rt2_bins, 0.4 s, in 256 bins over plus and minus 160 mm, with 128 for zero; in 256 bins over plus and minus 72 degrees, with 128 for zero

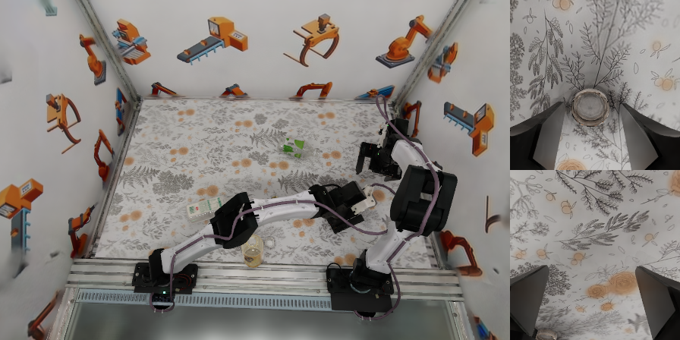R 365 -398 45, 31 -8 -95, -25 -97 0, 96. L 202 -260 20, 19 -54 -82, -94 -34 0, 62. Camera -135 6 942, 49 2 -87, 3 -100 -1

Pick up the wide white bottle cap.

0 129 128 128 128 128 128 0 128 128 130 128 128 128 92
